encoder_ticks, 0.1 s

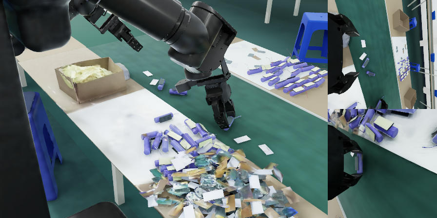R joints -52 -20 95 -69 39 33 71, 496 -166 15, 20 -34 -92, 86 50 0, 66. L joints 12 12 3 -133 -11 77 -29, 425 262 151, 66 -17 -73, -24 -97 0, 105. Camera -246 -875 655, 49 71 -51, 82 -57 0
1456,1820,3127,1262,2495,2425,2854,66,2182,2181,2082,533,1925,2927,1715,105

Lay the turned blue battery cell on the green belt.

1461,1825,3127,1273,2494,2423,2848,83,2182,2181,2082,533,1925,2927,1715,105
